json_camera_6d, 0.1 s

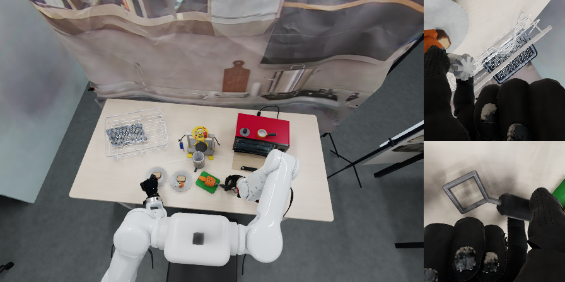R 84 282 1297, -79 50 37, -21 34 -92, 16, tips 0 -140 190, 5 -167 184, -4 -127 90, 6 -125 86, 10 -127 69. L -352 234 1257, -20 0 98, -34 -94 -7, 15, tips -18 146 188, -15 162 177, -11 134 94, -1 132 79, 10 126 67. Camera 1305, 1 -46 -89
{"right": {"position": [0.084, 0.282, 1.297], "rotation": [0.579, 0.799, 0.163, -0.211, 0.340, -0.916], "gripper": 0.016, "thumb": [0.000, -0.140, 0.190], "index": [0.005, -0.167, 0.184], "middle": [-0.004, -0.127, 0.090], "ring": [0.006, -0.125, 0.086], "little": [0.010, -0.127, 0.069]}, "left": {"position": [-0.352, 0.234, 1.257], "rotation": [-0.919, 0.348, -0.186, -0.342, -0.937, -0.065], "gripper": 0.015, "thumb": [-0.018, 0.146, 0.188], "index": [-0.015, 0.162, 0.177], "middle": [-0.011, 0.134, 0.094], "ring": [-0.001, 0.132, 0.079], "little": [0.010, 0.126, 0.067]}}

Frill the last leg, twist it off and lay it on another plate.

{"right": {"position": [0.084, 0.282, 1.297], "rotation": [0.579, 0.799, 0.164, -0.209, 0.340, -0.917], "gripper": 0.000, "thumb": [0.000, -0.140, 0.190], "index": [0.005, -0.168, 0.184], "middle": [-0.004, -0.127, 0.090], "ring": [0.006, -0.125, 0.086], "little": [0.010, -0.126, 0.069]}, "left": {"position": [-0.356, 0.236, 1.260], "rotation": [-0.916, 0.353, -0.190, -0.347, -0.936, -0.067], "gripper": 0.000, "thumb": [-0.018, 0.146, 0.187], "index": [-0.015, 0.162, 0.177], "middle": [-0.011, 0.134, 0.094], "ring": [-0.001, 0.132, 0.079], "little": [0.010, 0.126, 0.067]}}
